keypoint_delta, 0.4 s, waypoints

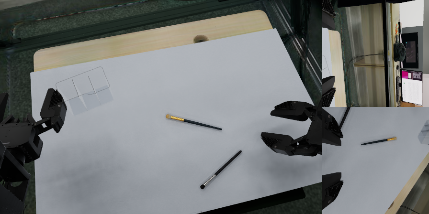R 268 634 235, -56 72 42, 48 -13 87, 52. L -272 499 263, -11 28 95, 99 1 11, 82. Camera 718, 0 91 41, 100 0 0

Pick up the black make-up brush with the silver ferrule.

R466496500534524429470525437
